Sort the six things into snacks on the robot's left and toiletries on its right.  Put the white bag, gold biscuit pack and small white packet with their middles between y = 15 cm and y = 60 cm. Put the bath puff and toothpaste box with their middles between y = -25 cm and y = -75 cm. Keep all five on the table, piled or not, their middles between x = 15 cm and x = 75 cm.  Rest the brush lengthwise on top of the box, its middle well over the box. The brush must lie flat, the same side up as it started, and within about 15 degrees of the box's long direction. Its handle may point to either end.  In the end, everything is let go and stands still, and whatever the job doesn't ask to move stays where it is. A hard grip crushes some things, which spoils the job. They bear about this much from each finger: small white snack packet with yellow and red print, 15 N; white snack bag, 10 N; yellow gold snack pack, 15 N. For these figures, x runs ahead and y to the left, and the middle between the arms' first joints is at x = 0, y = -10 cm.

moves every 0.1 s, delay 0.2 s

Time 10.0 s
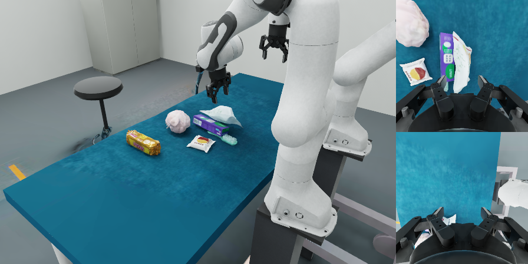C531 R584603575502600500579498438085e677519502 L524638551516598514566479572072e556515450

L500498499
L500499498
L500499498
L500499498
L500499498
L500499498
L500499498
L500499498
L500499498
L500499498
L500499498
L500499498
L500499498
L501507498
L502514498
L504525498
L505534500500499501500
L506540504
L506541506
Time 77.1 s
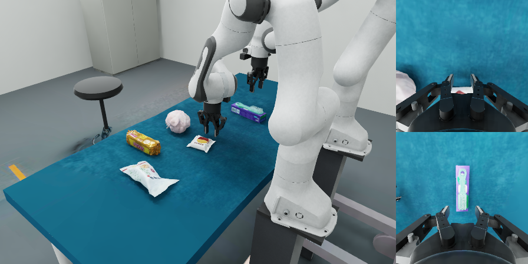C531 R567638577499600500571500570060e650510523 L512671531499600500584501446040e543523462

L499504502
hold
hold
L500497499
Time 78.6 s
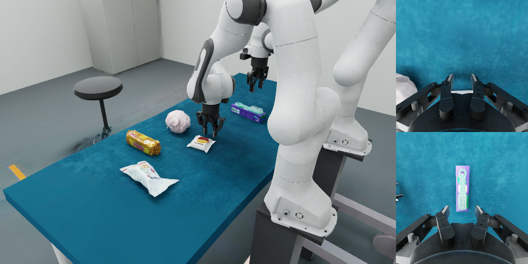C531 R567638577499600500571500570060e650510523 L511672533500600500584501446040e542524463

L502500497
L501500498
hold
hold
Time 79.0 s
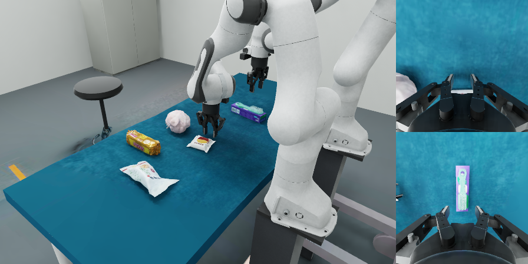C531 R567638577499600500571500570060e650510523 L512672532500600500584500446040e542524463

hold
L497500496
L495500492
L491500487
L488500483
L485500479
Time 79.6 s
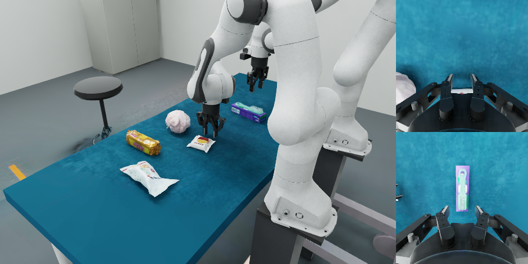C531 R567638577499600500571500570060e650510523 L511672530500600499585500447040e542523462

L483499476
L481499474
L481499473502503500500
L481500473502503500500
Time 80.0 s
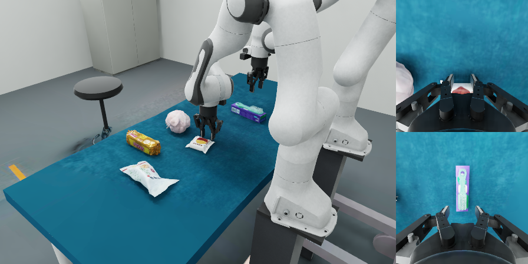C531 R567638577499600500571500570060e650510523 L507672523500600498585499448040e542522459

L481501474502502500500
L481501474502502500500
L481501475503502500500
L482501475503502500500
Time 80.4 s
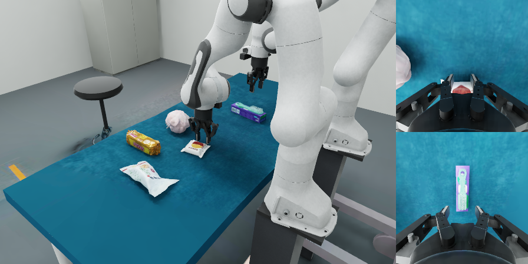C531 R567638577499600500571500570060e650510523 L502672515500600497585499447040e541521456

L482501474503502500500
L482501474503502500500
L482501475503502500500
L482501475503502500500
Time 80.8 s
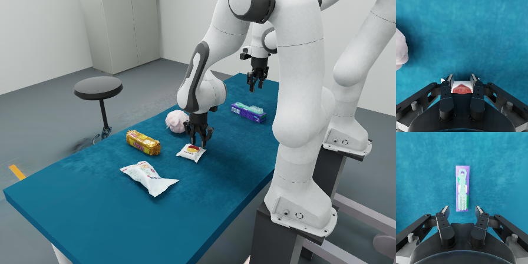C531 R567638577499600500571500570060e650510523 L497672508500600498585499447040e540520453

L481501475503502500500
L481501475503502500500
L482502476503502500500
L486502482503502500500
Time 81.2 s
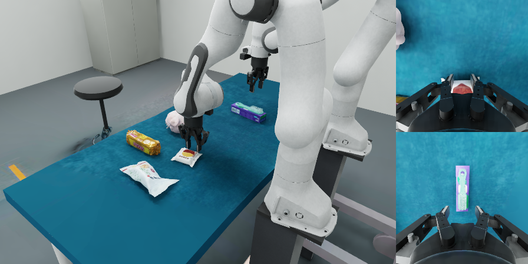C531 R567638577499600500571500570060e650510523 L492671501500600498585499447040e540519450

L488502485503502500500
L490502488502502500500
L491502489
L491502490
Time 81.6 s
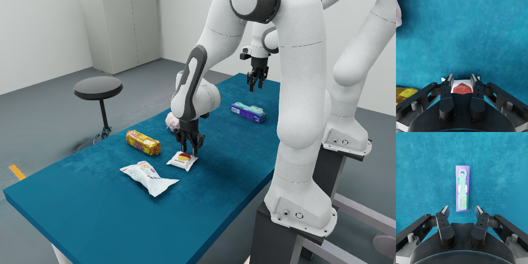C531 R567638577499600500571500570060e650510523 L489671495500600498585499447040e539519448

L492502491503502500500
L492502491503502500500
L491502491503501500500
L492502492
